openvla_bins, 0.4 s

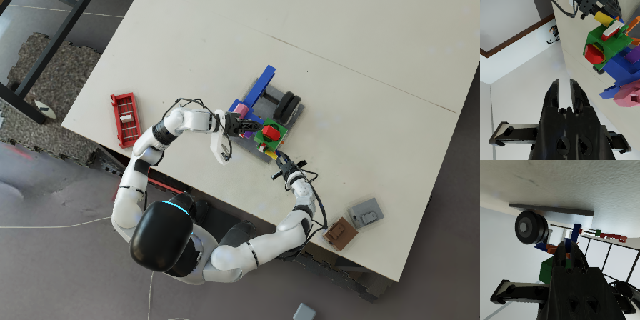R 120 -17 1371, -41 -67 61, -83 56 6, 10. L 49 -91 1171, 91 3 42, -40 -18 90, 20. Camera 1398, 0 -23 -97

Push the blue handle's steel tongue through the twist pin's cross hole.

128 127 127 128 128 130 0 128 128 128 128 128 128 62
